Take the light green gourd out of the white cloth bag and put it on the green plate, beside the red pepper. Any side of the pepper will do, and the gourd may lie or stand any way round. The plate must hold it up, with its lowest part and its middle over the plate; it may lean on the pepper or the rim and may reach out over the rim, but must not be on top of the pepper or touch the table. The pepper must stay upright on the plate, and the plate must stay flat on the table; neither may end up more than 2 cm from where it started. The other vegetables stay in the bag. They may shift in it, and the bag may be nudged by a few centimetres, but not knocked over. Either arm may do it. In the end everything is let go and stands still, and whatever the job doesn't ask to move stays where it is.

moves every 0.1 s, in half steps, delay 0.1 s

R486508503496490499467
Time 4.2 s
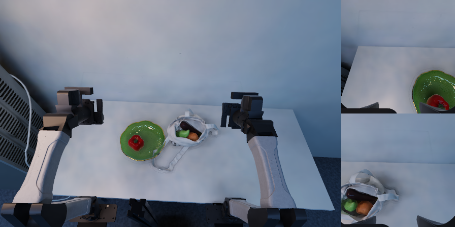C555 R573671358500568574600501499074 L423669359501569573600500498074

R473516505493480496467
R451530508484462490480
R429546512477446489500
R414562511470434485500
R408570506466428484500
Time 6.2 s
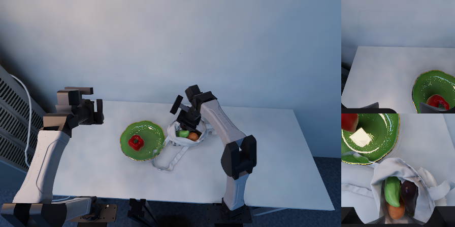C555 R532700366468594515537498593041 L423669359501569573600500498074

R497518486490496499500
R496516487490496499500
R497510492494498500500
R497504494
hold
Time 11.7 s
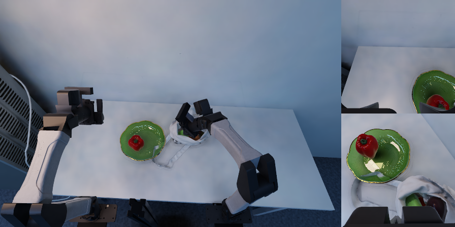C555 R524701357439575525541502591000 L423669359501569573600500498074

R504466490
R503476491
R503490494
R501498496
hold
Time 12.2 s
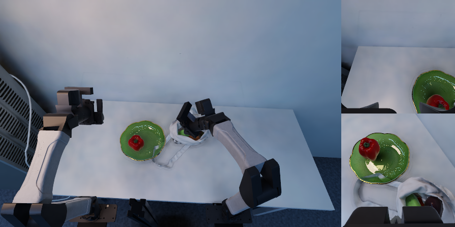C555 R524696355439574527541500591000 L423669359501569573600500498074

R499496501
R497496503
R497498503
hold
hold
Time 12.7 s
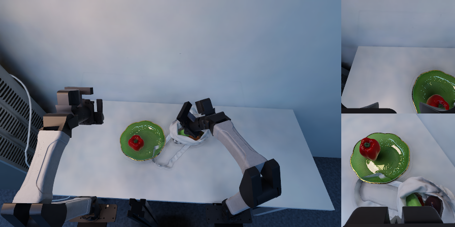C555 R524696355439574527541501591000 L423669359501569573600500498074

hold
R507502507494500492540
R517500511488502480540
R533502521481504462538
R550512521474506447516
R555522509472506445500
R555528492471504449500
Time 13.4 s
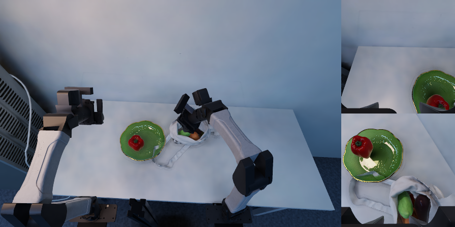C555 R526692362449582525543500590045 L423669359501569573600500498074

R549530478475502459500
R539524480478502468500
R528520483486500478500
R517518488490498485500
R511518491494498489500
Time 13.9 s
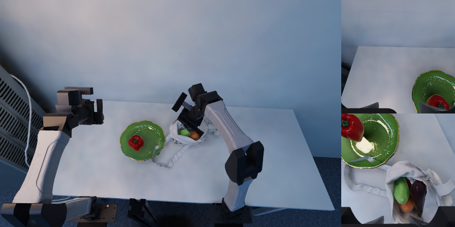C555 R532693361464592516545502589045 L423669359501569573600500498074

R507516496496498490500
R504516499497498492500
R504514499497498494500
R503508500
R503504500
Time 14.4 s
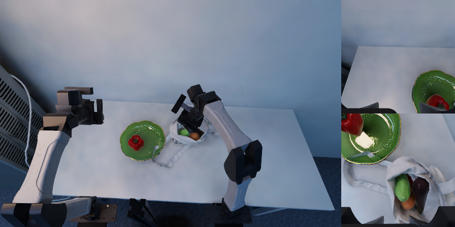C555 R533695360468594514544502590045 L423669359501569573600500498074

hold
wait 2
R500514508497496497500
R497524517497492494500
R498540528496488490500
R496544535497486489500
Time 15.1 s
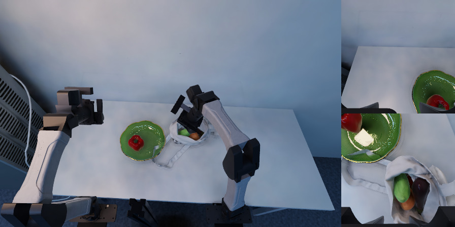C555 R533698362470595512542502591045 L423669359501569573600500498074

R493546533498486490500
R491546530500486492500
R486548523501490496500
R481548523504494499500
R479546522507496501500
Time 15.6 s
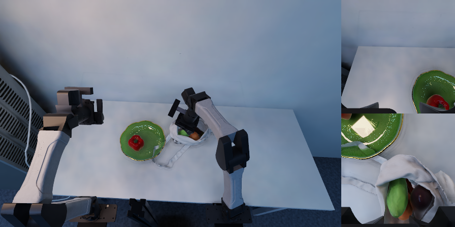C555 R532709366475597505536504593045 L423669359501569573600500498074

R482548516507498501500
R483546512
R485540510
R485532510
R485530510
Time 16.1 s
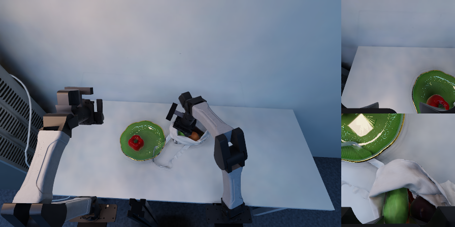C555 R530716366476597506534503594044 L423669359501569573600500498074

R486526509
R486522509
R486522509
R486522509
R486522509
R486522509
R486522509
R487522510
R486518509503502503505
R483514509503502503505
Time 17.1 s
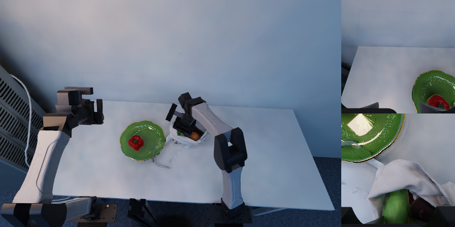C555 R530717366476597506533502594044 L423669359501569573600500498074

R483518509503502503505
R483520509
R483520509
R483520509
R483520509
R483520509
R483520509
R483520509
R483520509
R483520509
R483520509501502504496
R485520510
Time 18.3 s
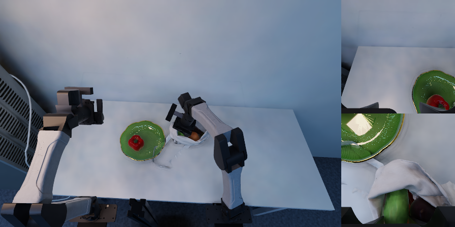C555 R530717366477597506534502594044 L423669359501569573600500498074

R485522510
R485522510
R486520509
R487520507
R490518507
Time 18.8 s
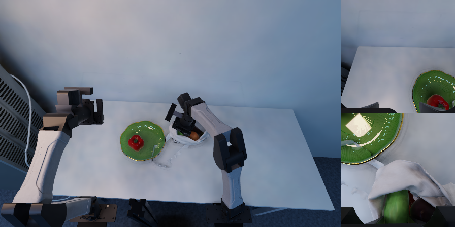C555 R529717367476597507535501594041 L423669359501569573600500498074

R493516504
R492514503
R492514503
R493512504
R494512503
R494512503500498503460
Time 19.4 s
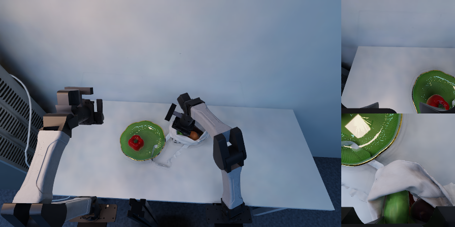C555 R529718367476597508535501594041 L423669359501569573600500498074

R493512502500498503460
R494512503500498503463
R494510503499498501464
R496510501499498501464
R496510501
R496508501
R499504501
R500502500
R500500500
R506494497
R510486496
R520474491
R530460487500498503490
R542438477
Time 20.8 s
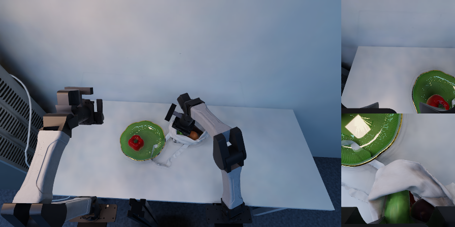C555 R529718368476597508535501594037 L423669359501569573600500498074

R556418471501498504490
R563396467504500510490
R560382467506500517490
R550378465509500525490
R539384466510500530490
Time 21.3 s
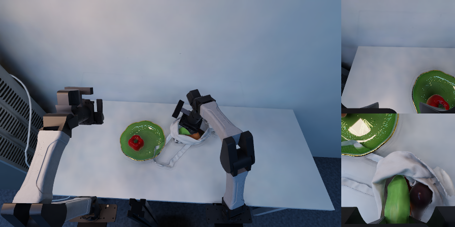C555 R537708366470595510536501593037 L423669359501569573600500498074

R525394469515502539490
R514402469516502546490
R505414472516502546490
R497418483520502545490
R491428489519500538490
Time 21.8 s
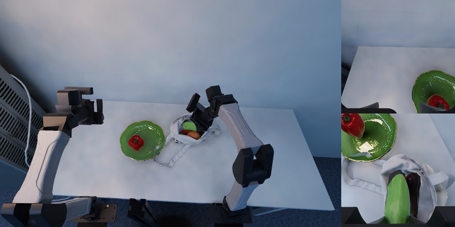C555 R542695364451585519540503591037 L423669359501569573600500498074

R491434489519500532490
R493442490516498524490
R496450487512500517490
R498454487509500511490
R501458487509500508490
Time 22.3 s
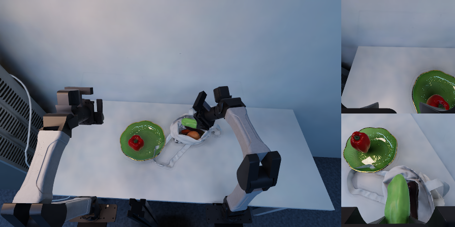C555 R541691364439576524540503592037 L423669359501569573600500498074

R504460484507500507490
R507462484506502506490
R507462484504502504490
R507466484
R503478486
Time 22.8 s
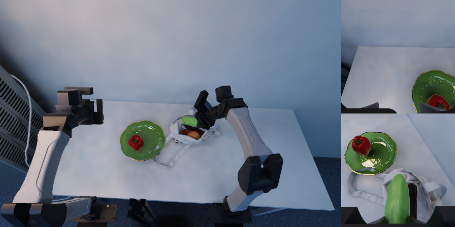C555 R541687364437573526540501592037 L423669359501569573600500498074

R501492490
R501498496
hold
R500498503
R500498506
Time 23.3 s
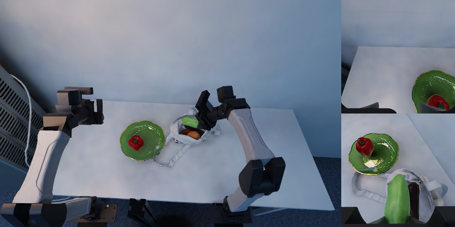C555 R541686362437573526540503592037 L423669359501569573600500498074

R500500506
R499502504
R500502503
R500504503
R500504503
R500504503
R500504503
R500504503
R500504503
R500504503
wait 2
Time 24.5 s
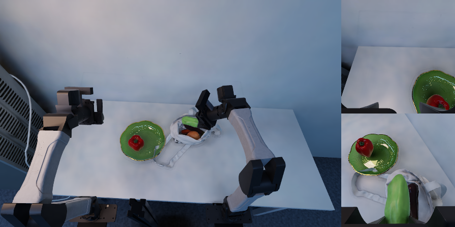C555 R541685362437573526540502591037 L423669359501569573600500498074

hold
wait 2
R483500500503502503490
R465502502504504504490
R435506501506510508490
R408508494507512510490
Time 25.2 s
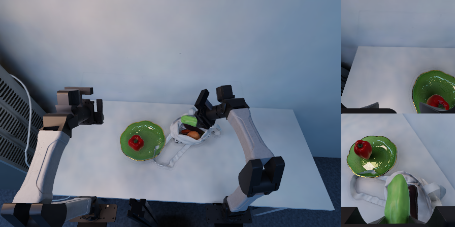C555 R538686363436572527542502591037 L423669359501569573600500498074

R387504496510518513490
R378492505516522515490
R373488513519528518490
R374490517519530521490
R376498519517532522490
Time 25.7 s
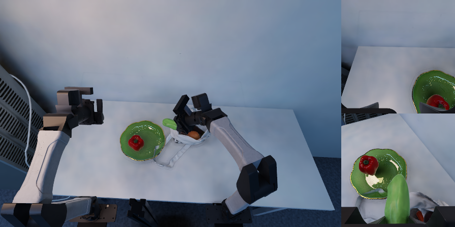C555 R514690360433567532546503589037 L423669359501569573600500498074

R379506521517532522490
R389536526513528518490
R400570528509524511490
R428606528503520506490
R451624525503514503490
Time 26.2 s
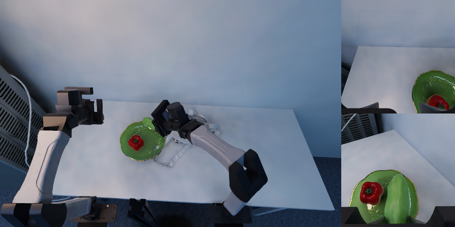C555 R489696362431557544554501584037 L423669359501569573600500498074

R471616522504512504490
R478602520507508504490
R480578514509506506490
R483562512509502506490
R489548506509502506490
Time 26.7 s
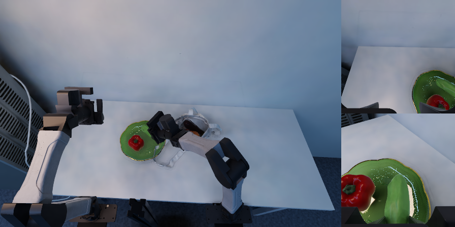C555 R485720364434559547559502581037 L423669359501569573600500498074

R493542502507502504490
R496536499
R497532497
R499526496
R501524493
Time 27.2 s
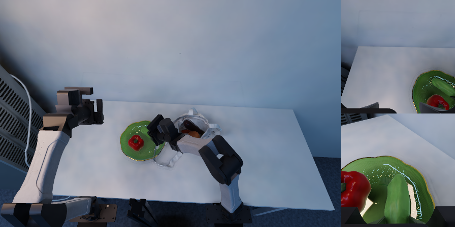C555 R483726366433556549559501581037 L423669359501569573600500498074

R504520490
R504520487
R504520487
R505518489
R504520487
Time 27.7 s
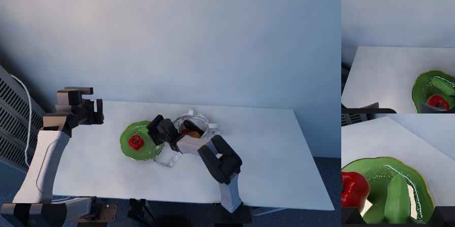C555 R483727366432554550559500581037 L423669359501569573600500498074

R505520486
R505518489
R504512493
R501504499
hold
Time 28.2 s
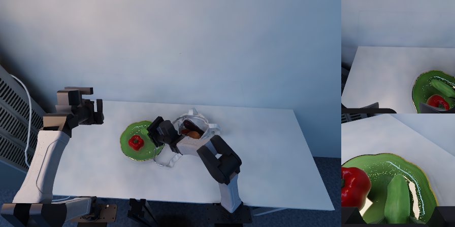C555 R483729365433555549559500581037 L423669359501569573600500498074

R501504499
R501504499
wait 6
R501502499499500499518
R500502500499500499518
R501488499499500499517
R501472499
R507434496
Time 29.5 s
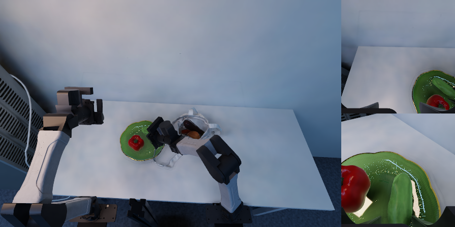C555 R484730365434557549560500580054 L423669359501569573600500498074

R508396494
R524350487507502507500
R534320483513506513500
R546334475514508514500
R555372467509510511500
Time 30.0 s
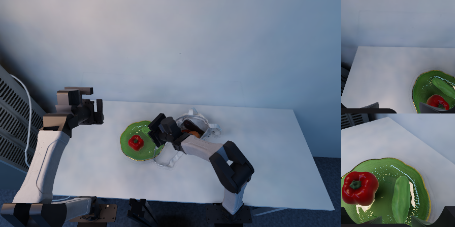C555 R487713361433556550560500580053 L423669359501569573600500498074

R555428467501508504500
R549462472496508499500
R538476481496506499500
R530474487
R521472493
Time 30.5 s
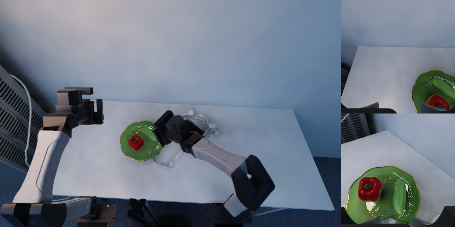C555 R493701356434553553563500578053 L423669359501569573600500498074

R516470498
R511472500504504504500
R511472500504504504500
R511472500504502504500
R508470500504502504500
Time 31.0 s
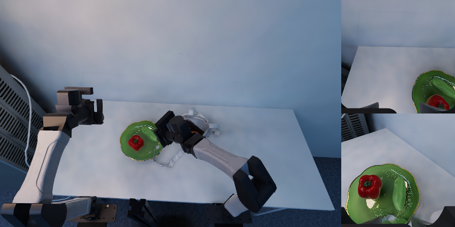C555 R495701355435554553564501577053 L423669359501569573600500498074

R507470501504502504500
R504482501
R501496501
hold
hold
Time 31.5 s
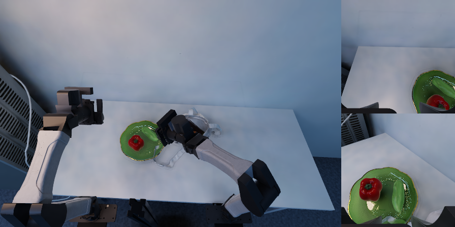C555 R496697355434551555564500577053 L423669359501569573600500498074

hold
hold
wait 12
R499496501
R499496501
hold
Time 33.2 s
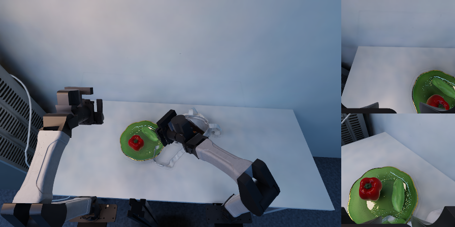C555 R496698355434552555564501576053 L423669359501569573600500498074

hold
hold
hold
hold
hold
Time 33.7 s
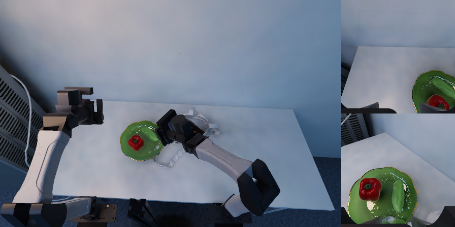C555 R496697355434552555564500576053 L423669359501569573600500498074

hold
hold
hold
hold
hold
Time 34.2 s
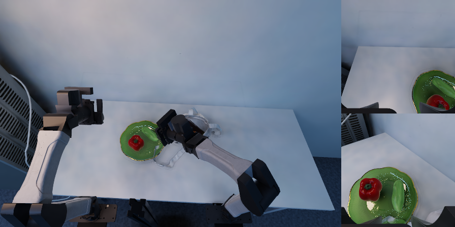C555 R496697355434552555564500576053 L423669359501569573600500498074

hold
hold
hold
hold
hold
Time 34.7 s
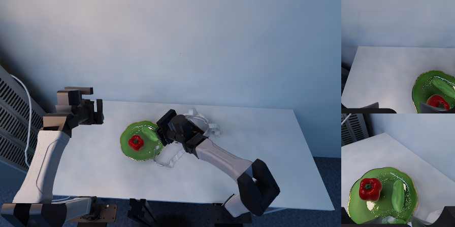C555 R496697355434552555564500576053 L423669359501569573600500498074

done
